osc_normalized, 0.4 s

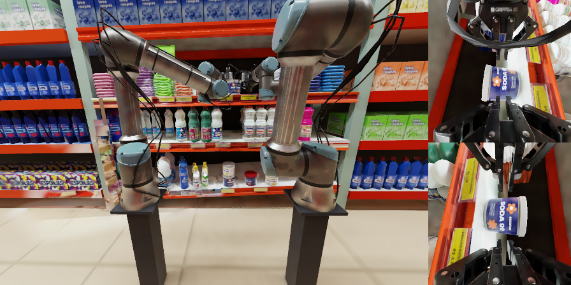R 562 -159 386, 94 25 -22, 21 4 98, 16. L 543 -34 387, 91 -38 -18, -20 -3 -98, 15. Camera -559 14 277, 97 4 -25, 4 -100 -2

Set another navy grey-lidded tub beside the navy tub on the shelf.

[-0.144, -0.028, -0.026, -0.006, 0.017, -0.056, 0.66, -0.124, -0.056, -0.027, 0.002, 0.031, -0.017, 0.65]
